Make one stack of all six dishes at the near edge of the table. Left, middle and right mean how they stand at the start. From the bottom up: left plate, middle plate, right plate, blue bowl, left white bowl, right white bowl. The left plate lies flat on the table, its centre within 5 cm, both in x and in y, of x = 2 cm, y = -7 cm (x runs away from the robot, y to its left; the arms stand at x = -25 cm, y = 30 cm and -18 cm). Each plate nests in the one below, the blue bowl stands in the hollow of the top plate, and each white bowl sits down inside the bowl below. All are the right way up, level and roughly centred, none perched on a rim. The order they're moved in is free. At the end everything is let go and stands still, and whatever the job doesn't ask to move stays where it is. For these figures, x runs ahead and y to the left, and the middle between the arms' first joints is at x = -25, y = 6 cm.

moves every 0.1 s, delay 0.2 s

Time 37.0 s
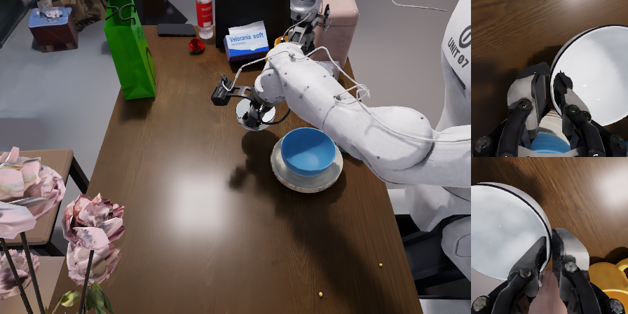C552 R547675471499597476415512552005e621591502 L505682419473593523536488592004e561607336

hold
R499492491500501500496 L505488496500504500497
R498485483500503500496 L510477492500507500497
R496482477499503501496 L511470489500509501497
R495484477500503501496 L513469489500510501497
R496487480 L512473490500509501497
R495487474499502500496 L514475488500510501497
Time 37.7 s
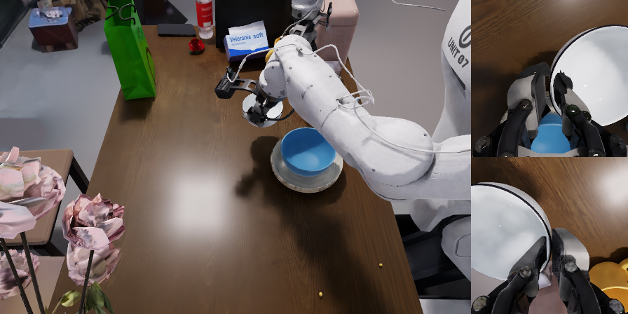C552 R546670464498597477418512556005e620592502 L510673415476594526545488588004e558606328

R495487469499504500496 L518476485500512501497
R494489467499504501496e489512496 L521479482500514501497
R495493473499503501496e489508497 L523482480500516500497
R497495481 L525489478500517500497
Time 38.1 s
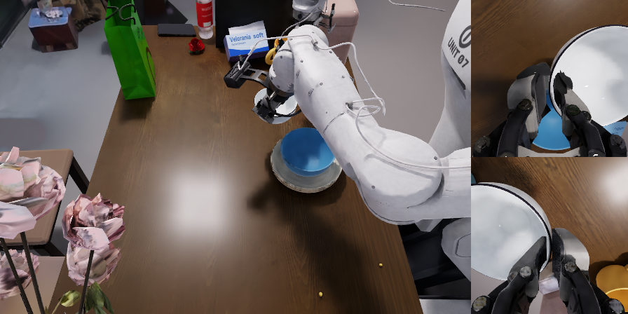C552 R545665454497597477421512561005e617598501 L516663409479593529558488580004e554602316

R498496485500501501496 L525494477500517501497
R498499492 L527499476500517500497
R499500497 L528501477500517500497
Re498490503 L523513480500514500497
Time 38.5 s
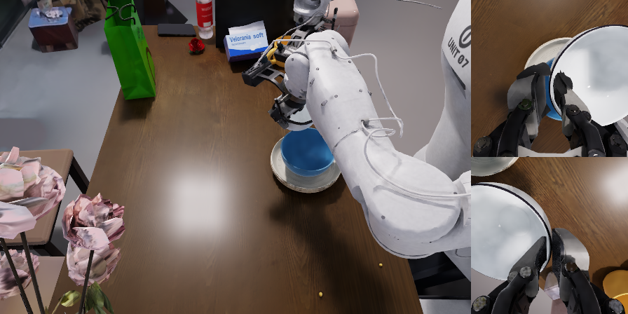C552 R544663447496597476423512563005e614600500 L526658400487593533576488564004e553600303

Re498488503 L520523484500512500497
R500499502 L511532491500506499497
L505532497
L502523499
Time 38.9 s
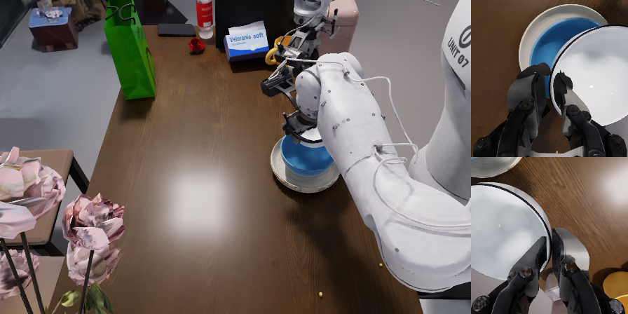C552 R544663446496597477423512563005e613599500 L534664393493593536587488548004e555602294

L502519500
L501518501
L502518499
Re498491502 L502514500
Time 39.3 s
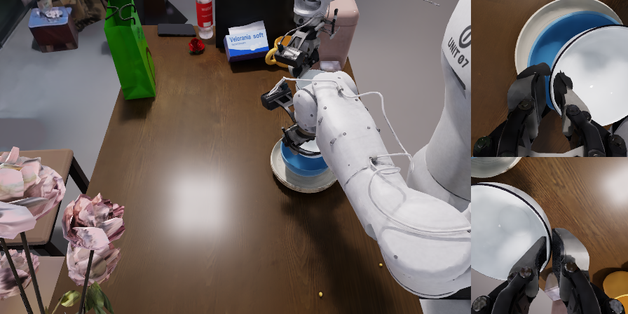C552 R544663446496597477423512563005e613598500 L535673392494593536587488548004e557606294

Re498491502 L501511501
L501507501
L501506500
L501507500
